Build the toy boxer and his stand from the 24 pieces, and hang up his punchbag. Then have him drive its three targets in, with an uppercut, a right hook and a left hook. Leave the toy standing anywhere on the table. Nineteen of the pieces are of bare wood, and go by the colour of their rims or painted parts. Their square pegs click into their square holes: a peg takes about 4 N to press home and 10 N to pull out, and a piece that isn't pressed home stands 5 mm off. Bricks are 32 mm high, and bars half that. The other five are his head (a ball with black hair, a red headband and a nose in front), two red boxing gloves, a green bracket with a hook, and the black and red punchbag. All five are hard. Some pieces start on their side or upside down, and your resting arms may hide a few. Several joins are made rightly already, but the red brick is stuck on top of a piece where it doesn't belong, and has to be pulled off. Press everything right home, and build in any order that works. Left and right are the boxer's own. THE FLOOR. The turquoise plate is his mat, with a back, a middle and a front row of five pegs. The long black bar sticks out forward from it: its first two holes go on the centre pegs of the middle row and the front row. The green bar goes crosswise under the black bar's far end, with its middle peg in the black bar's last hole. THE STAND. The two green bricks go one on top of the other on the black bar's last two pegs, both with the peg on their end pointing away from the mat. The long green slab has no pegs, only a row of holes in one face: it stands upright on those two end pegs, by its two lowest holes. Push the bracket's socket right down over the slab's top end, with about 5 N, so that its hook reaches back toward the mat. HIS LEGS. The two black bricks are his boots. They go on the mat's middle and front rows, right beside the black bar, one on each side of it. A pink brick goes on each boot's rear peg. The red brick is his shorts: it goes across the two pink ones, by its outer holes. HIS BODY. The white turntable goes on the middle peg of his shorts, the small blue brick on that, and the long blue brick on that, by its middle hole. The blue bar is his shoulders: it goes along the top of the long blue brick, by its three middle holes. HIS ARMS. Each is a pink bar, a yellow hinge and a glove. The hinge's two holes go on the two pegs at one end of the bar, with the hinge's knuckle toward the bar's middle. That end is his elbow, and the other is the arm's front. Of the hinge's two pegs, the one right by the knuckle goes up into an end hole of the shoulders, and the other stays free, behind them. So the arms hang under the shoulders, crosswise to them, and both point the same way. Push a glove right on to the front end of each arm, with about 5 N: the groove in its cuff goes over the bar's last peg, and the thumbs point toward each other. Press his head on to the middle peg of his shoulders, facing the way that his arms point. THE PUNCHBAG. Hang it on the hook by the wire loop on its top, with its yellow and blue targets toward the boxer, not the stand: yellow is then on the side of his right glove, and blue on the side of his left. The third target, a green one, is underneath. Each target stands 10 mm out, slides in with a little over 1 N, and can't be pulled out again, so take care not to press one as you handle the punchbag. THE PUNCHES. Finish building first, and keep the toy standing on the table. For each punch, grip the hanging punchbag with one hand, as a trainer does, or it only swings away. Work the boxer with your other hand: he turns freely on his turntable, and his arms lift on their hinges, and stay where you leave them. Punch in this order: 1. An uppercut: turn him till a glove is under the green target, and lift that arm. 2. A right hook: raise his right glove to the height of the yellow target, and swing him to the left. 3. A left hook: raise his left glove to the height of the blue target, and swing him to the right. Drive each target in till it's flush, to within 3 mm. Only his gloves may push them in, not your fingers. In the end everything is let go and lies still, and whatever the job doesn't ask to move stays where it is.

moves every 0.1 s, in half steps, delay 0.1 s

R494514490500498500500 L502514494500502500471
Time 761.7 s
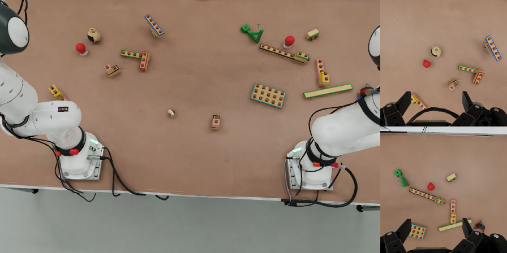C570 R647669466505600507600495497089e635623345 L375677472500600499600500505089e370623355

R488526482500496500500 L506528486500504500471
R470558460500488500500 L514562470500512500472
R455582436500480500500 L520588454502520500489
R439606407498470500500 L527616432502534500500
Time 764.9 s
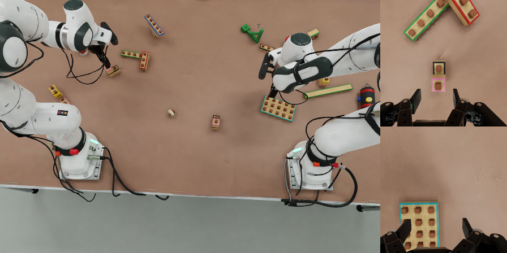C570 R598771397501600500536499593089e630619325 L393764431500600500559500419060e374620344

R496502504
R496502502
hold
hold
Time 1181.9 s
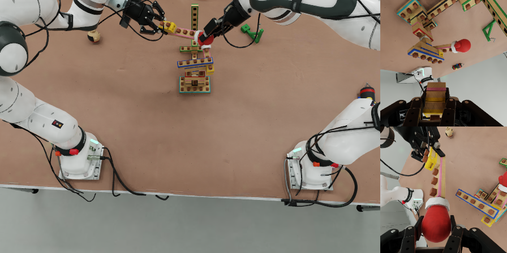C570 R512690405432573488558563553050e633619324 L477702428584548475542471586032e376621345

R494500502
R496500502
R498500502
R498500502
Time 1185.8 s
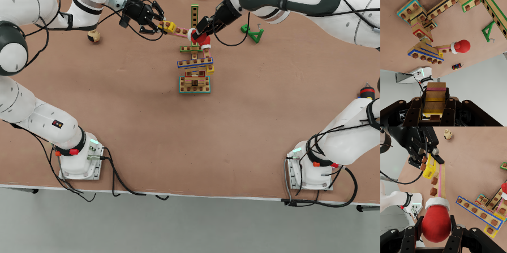C570 R506692409432573489559562552050e627619328 L477703429584548475542472586032e376621345

R472512516 L524490480
R466514518504502502490 L532488476500506496490
R462514520 L538484472500508494490
R460516522504502502490 L542480468498508494490
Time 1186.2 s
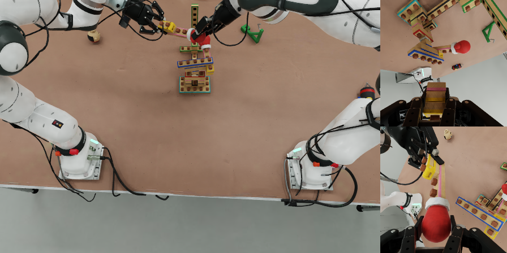C570 R505693410432573489559562551050e626619329 L477703429584548475542472586032e376621345

R470512520 L536484474498506494490
R474508522 L534482474498506494490
R474506522504502502490 L536480472498506494490
R474504522504502502490 L536480472498506494490
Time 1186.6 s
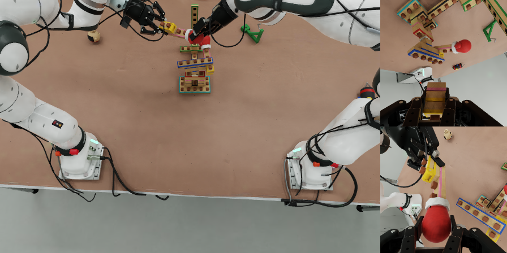C570 R503694410432573490559562551050e625620330 L477703428584548474542472586032e377621345

R474504522504502504490 L536480472498506494490
R474504522504502504490 L536480472498506494490
R476506522504502502490 L536480472498506494490
R476506522506502502490 L536480472498506494490
R476506522506502502490 L536480472498506494490
R476506522506502502490 L536480472498506494490
R488502510502500502490 L516490486500504496490
R502500500500500500490 L498502502500500500490
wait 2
R502500500500500500524
R502500500500500500525
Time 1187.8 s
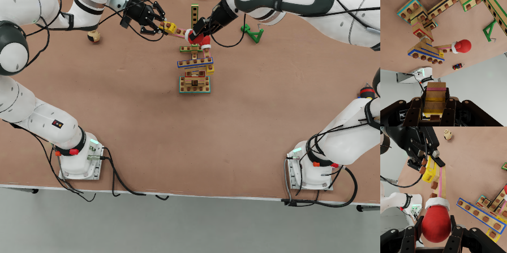C570 R503694410432573490559563551050e625620330 L477703428584548474542472586032e377621345

R502500500500500500525
R502500500500500500519
R502500500500500500506
hold
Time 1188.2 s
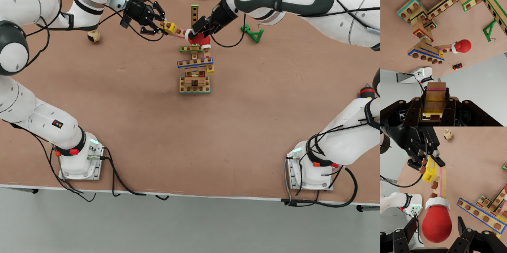C570 R503694410432573489559563551074e625620330 L477703428584548474542472586032e377621346

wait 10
R504496500
R506494500
R514486500
R520478500
R534462500
R546446500
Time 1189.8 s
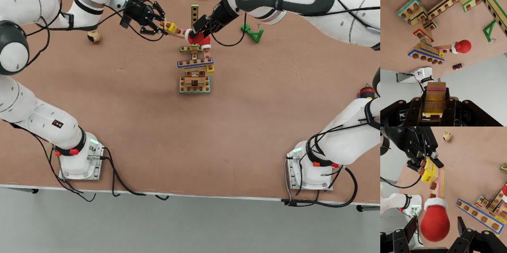C570 R504694411432573490559563551074e625620330 L477703429584548474542472586032e377621346

R566428497494500496460 L496500488512504500490
R584418497488504492460 L492500478522508502490
R578444483474512482460 L484502460546518504490
R562476471464518476460 L475506444568526507490
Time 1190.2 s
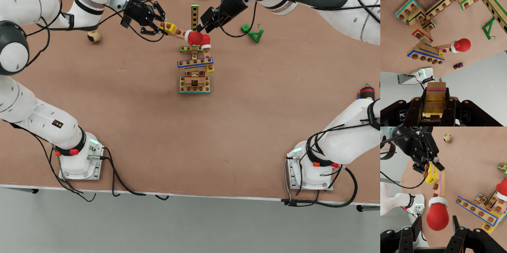C570 R511685412432572488560565547050e629619327 L478703428584548474545467583032e377621345

R518522472456524468460 L465510432588536511490
R478556480450528463466 L461510422602544513490
R458564492454526462479 L459514422606550515490
R448566507460524464500 L459516424608556517490
